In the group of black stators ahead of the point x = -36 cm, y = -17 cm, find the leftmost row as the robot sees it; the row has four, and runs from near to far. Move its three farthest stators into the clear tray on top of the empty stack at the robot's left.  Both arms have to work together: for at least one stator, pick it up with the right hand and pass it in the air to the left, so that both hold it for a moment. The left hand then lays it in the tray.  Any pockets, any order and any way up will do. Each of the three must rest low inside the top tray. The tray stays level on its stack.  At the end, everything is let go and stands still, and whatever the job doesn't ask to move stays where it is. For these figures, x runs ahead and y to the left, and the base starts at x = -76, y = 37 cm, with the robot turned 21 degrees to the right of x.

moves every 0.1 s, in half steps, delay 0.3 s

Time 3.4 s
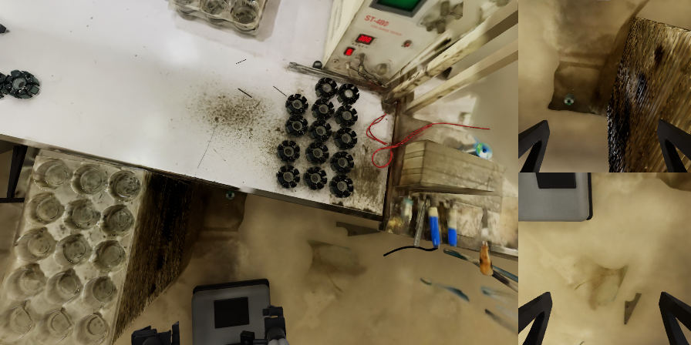C581 R526696144499600496492503600089e584616090 L434695142498600503401498490089e383628076

R502456502e505450510 L502458496e496454504
R501456506e505452510 L502460498e494456503
R502460500e505452512 L504458496e494456503
R500456500e505450510 L504458496e494454503
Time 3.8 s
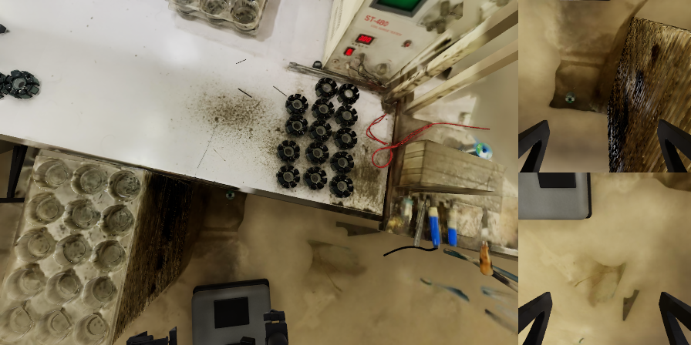C581 R526688145500600498492502600089e584609090 L434688143497600503401497490089e383621076

R502456504e505452512 L504460496e494456503
R502460500e507450515 L502460496e494456505
R502458502e505450510 L502458496e494454503
R502452504e503450508 L504458494e496454504
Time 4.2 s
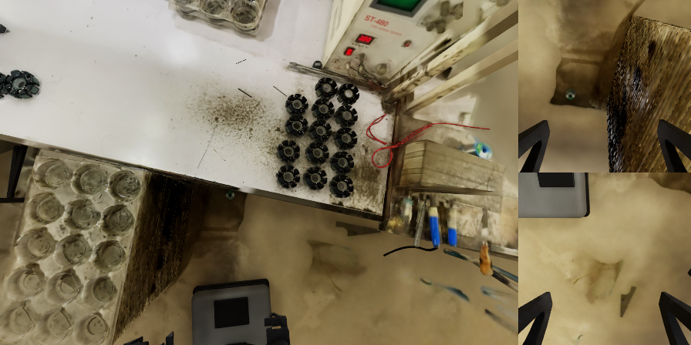C581 R526682144499600497492503600089e584602089 L434682142497600503401498490089e383614076

R501456506e505452510 L504458498e496456504
R502458502e505452512 L502458498e494456503
R502454502e503450510 L504458496e496454504
R500456504e505452510 L504460496e494458503
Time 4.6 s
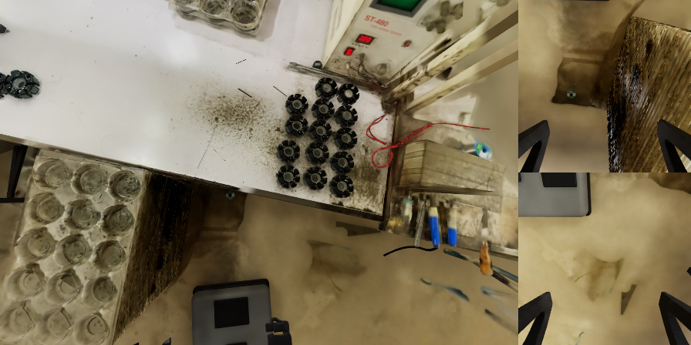C581 R526676144499600496492504600089e584595090 L434675142497600503401498490089e383607076

R500460500e505450512 L504460494e494456503
R502456502e505450510 L504458494e494454503
R502458504e505452510 L504458498e494456503
R502460500e507452515 L504458496e494454505
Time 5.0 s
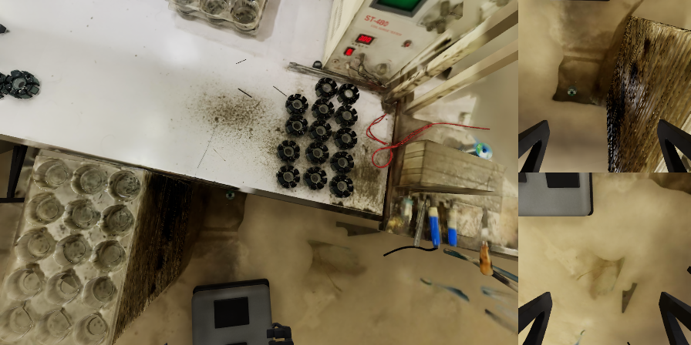C581 R526668144500600497492503600089e584588090 L434667142497600503401498490089e383600076

R502456502e505450510 L504458494e494454503
R500452502e503450508 L504458496e496454504
R502456504e503452510 L502460496e496456504
R502460500e505452512 L502458496e494456503
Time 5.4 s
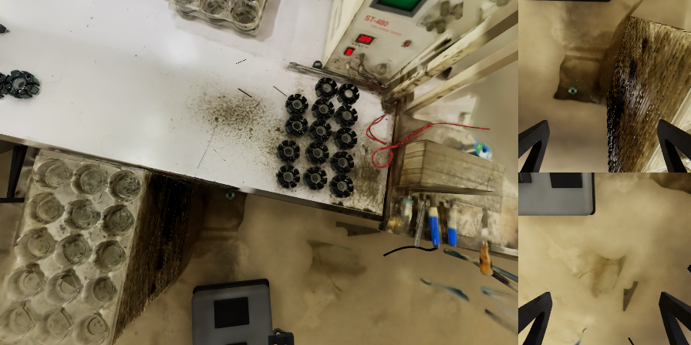C581 R526661144499600497492503600089e584581090 L434660142497600503401498490089e383593076

R502456500e505450510 L502458496e496454504
R502458504e505452510 L504460496e494456503
R502460500e505450512 L502460496e494456503
R500456502e505450510 L502458496e494454503
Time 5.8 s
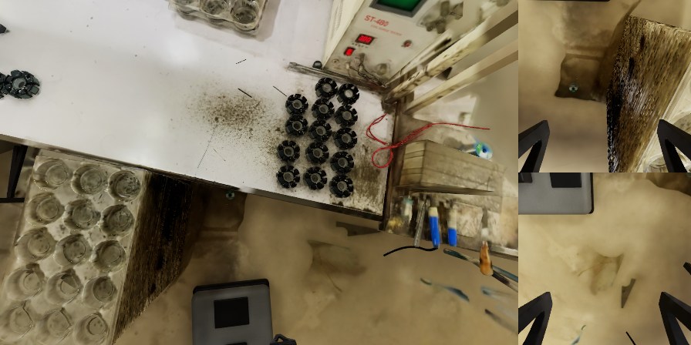C581 R526654145500600498492502600089e584574090 L434653143497600504401498490089e383586076

R500458504e505452512 L502458498e494456503
R502458500e507450513 L504458496e494454505
R502456500e505450510 L504458494e494454503
R502462504e503458508 L504466494e496462504
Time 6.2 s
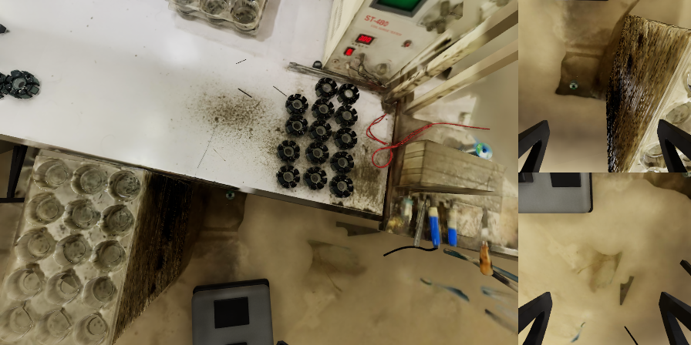C581 R526647144499600497492503600089e584567089 L434647143497600503401498490089e383579076

R501478506e505474510 L504482496e494480503
R500496500e507486515 L504494496e494492505
Re505490512 L505500492e494492503
R499492506e503492506 L502500494e496494502
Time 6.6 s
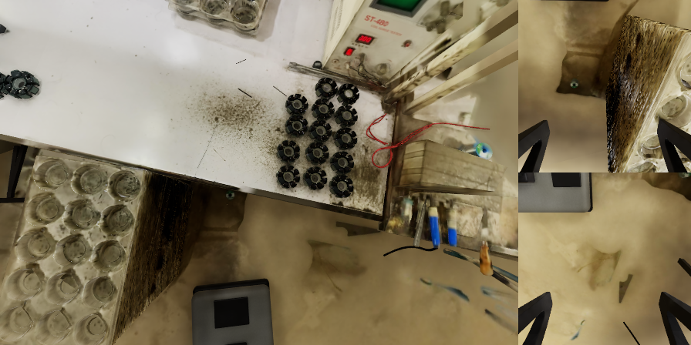C581 R526641144499600497492503600089e584561090 L434641143497600504401498490089e383573076

R501494506e503494506 L502502496e496498502
R501496506
R500498504
hold
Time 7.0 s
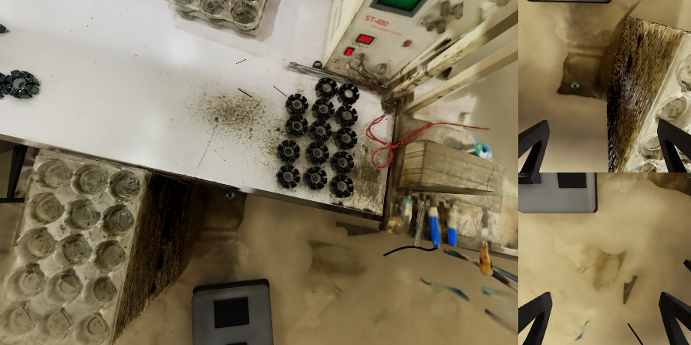C581 R526642143500600496492504600089e584560090 L434641142498600502401498490089e383573076

hold
hold
hold
B505500500
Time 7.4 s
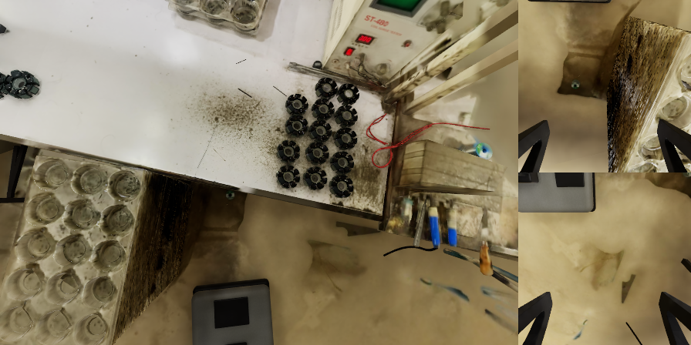C581 R526641144500600497492503600089e584560091 L435641142498600502401498490089e383573077

B510500499
B515500497
B518499497
B519499497
B519499497
B519499497
B519499497
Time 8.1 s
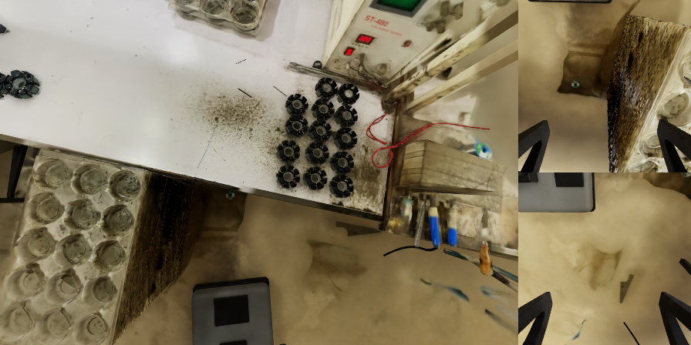C581 R526641148500600497492503600089e584560094 L434641146498600502401498490089e383573080

B519499497
B519499497
B519499497
B519498496
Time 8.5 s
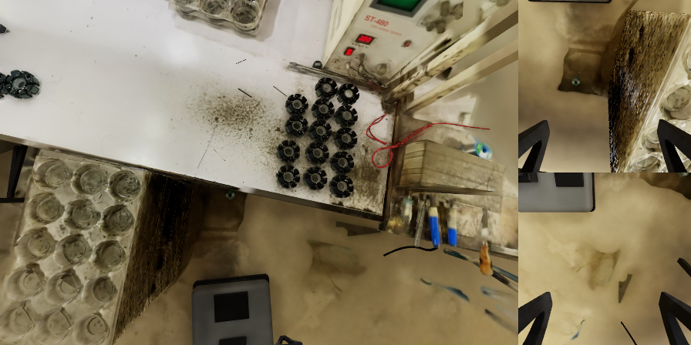C581 R526641153500600497493503600089e584560099 L435641152498600502400498490089e382573086

B519498496
B519498497
B519499497
B519499497
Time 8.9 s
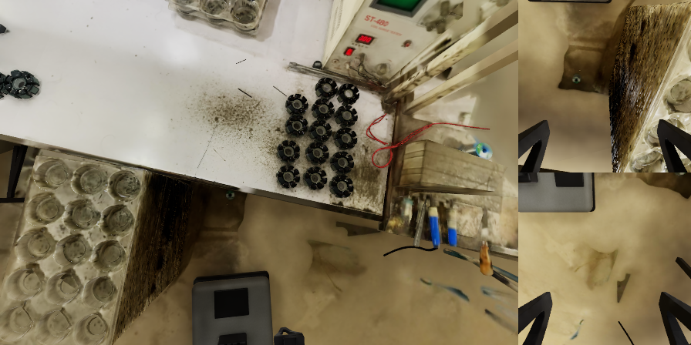C581 R527641157500600497493503600089e584560103 L435641157498600502400498491089e382573092

B519499497
B519498497
B519498497
B519498496
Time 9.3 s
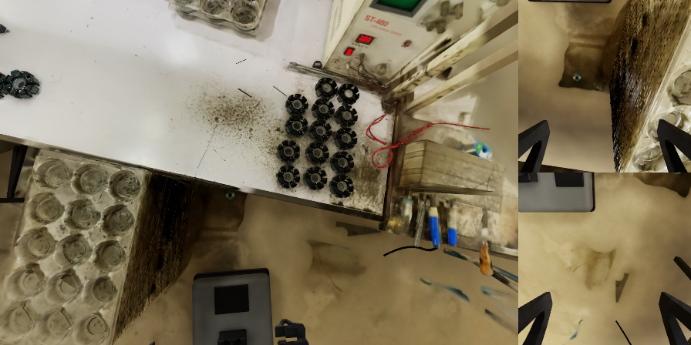C581 R527641162500600497494503600089e584560107 L435641162498600502400498492089e382573098

B519499496
B519499496
B519499497
B519498497
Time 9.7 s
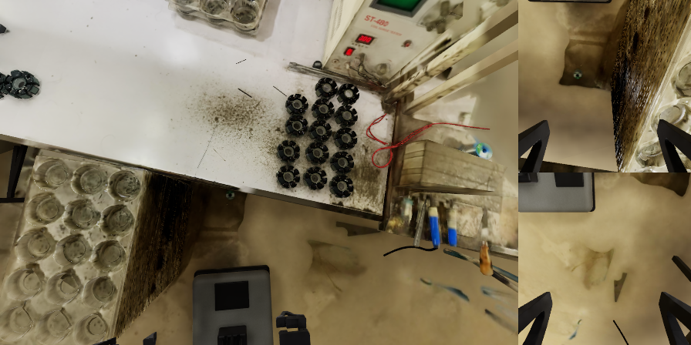C581 R528641167500600497495503600089e584560112 L436641168498600502400498493089e382573103

B519498497
B519498497
B519499497
B519499497
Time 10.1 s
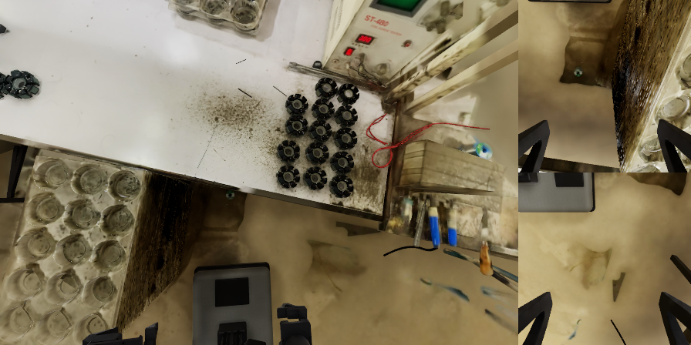C581 R528641172500600497495503600089e584560116 L437641173498600502400498493089e382573109

B519499497
B519499497
B519498496
B519498496
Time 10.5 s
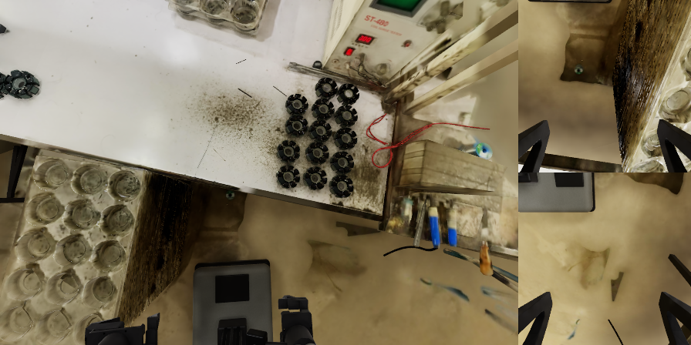C581 R529641176500600497496503600089e584560120 L437641178498600502400498494089e383573115

B519498497
B519499497
B519499497
B519499497
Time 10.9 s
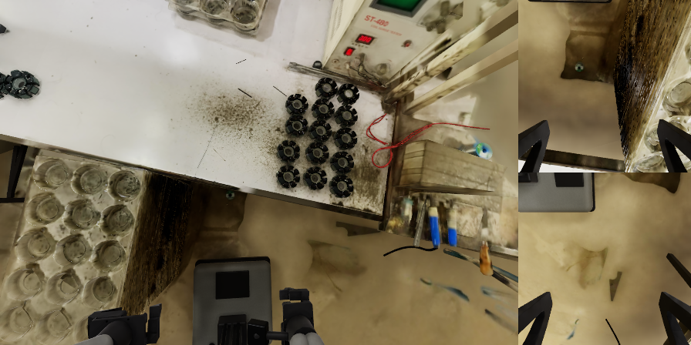C581 R529641181500600497497503600089e584560125 L438641184498600502400498495089e383573121

B519498496
B519498497
B519498497
B519499497
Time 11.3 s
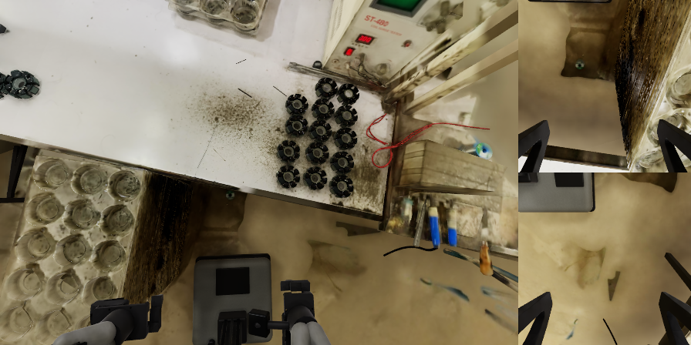C581 R530641186500600497497503600089e585560129 L438641189498600502400498495089e383573126

B519499497
B519499496
B519499496
B519498497
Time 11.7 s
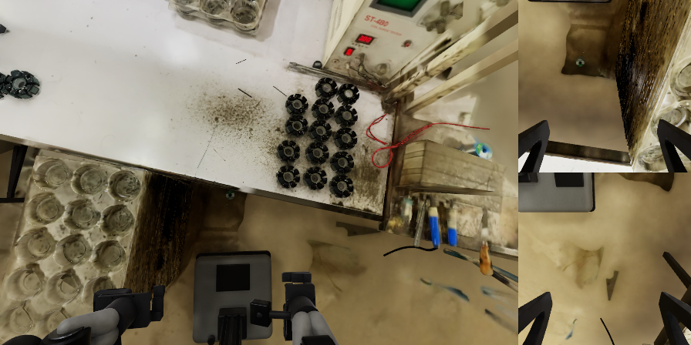C581 R531641191500600497498503600089e585560134 L439641195498600502400498496089e383573132

B519498497
B519498497
B519499497
B519499496
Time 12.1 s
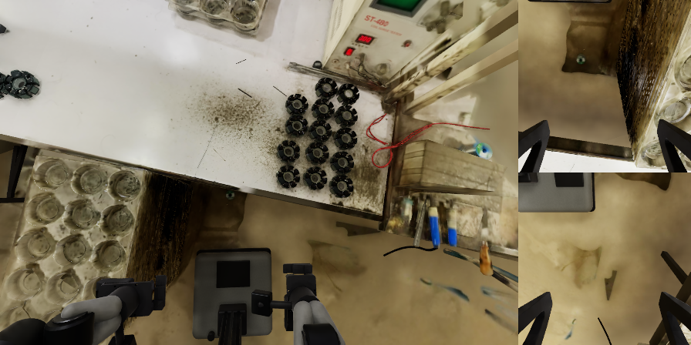C581 R531641195500600497499503600089e585560138 L440641200498600503400498497089e383573138

B519499496
B519499497
B519498497
B519498497
